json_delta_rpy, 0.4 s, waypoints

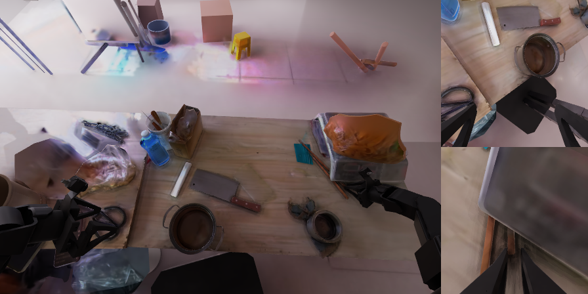R 429 -684 13, 55 18 -82, 32 -95 1, 15. L 475 147 261, 6 -53 -84, -71 -62 34, 92. Base. Camera 354 -120 745, 46 -12 -88, -24 -97 1

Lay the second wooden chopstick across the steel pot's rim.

{"right": {"position": {"x": 6.4, "y": 4.7, "z": 0.1}, "rotation": {"roll": 0.5, "pitch": -0.5, "yaw": 0.5}, "grip": 0.00}, "left": {"position": {"x": 0.1, "y": 0.0, "z": 0.0}, "rotation": {"roll": 0.0, "pitch": 0.0, "yaw": 0.1}, "grip": 0.91}}
